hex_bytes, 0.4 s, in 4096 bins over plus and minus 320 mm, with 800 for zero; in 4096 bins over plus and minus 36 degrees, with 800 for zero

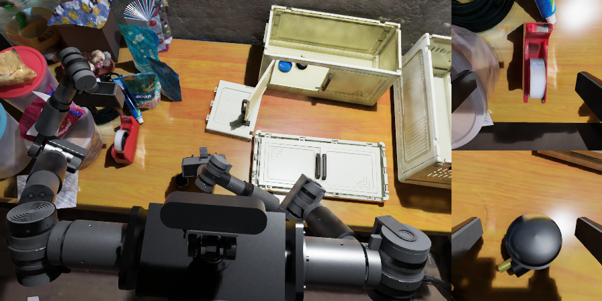R -61 1188 426, -5 81 58, 100 -1 9, 78. L -387 1028 530, 1 100 -1, 100 -1 -8, 80. Camera 1236, 2 93 35, 100 -2 0

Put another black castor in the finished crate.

7E07FF8287FC7FF80105A800800800800800800000
